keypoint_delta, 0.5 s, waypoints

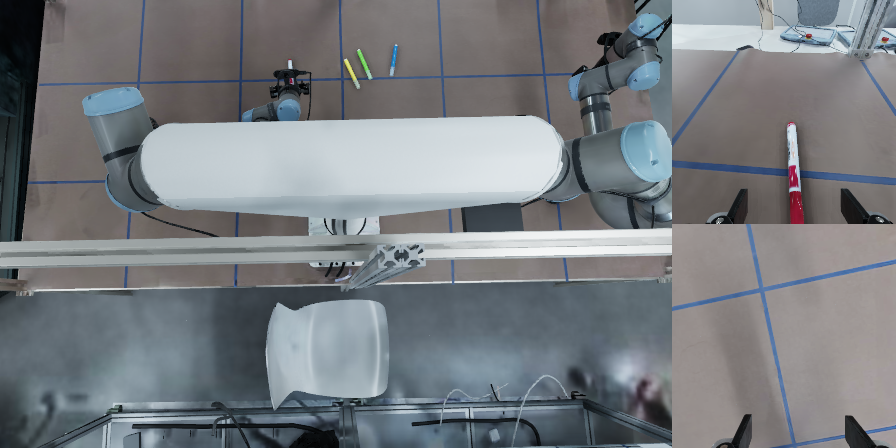R 840 1424 712, -1 99 -12, 98 -1 -18, 88. L -185 1586 825, -7 71 70, 99 0 10, 87. Camera 1637, -1 98 18, 100 1 0

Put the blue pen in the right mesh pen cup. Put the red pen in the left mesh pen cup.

R357567616592524525581451540 L502500499501500501501500501
